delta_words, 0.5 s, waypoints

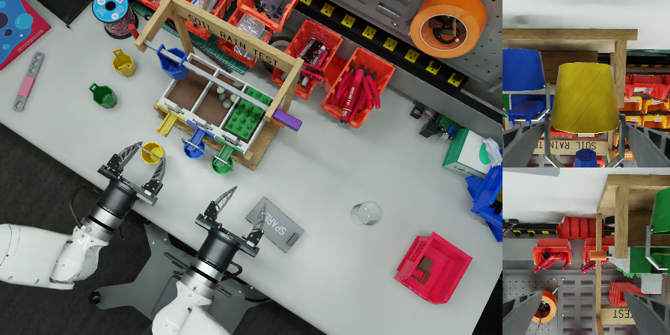R -6 778 67, 50 16 85, -86 0 50, 70. L -234 814 180, 50 7 86, -86 0 50, 63. Camera 921, 0 98 18, 100 0 0

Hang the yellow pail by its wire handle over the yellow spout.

R right 0 tipaway 0 close 1 L right 7 up 1 away 15 ccw 1 close 11
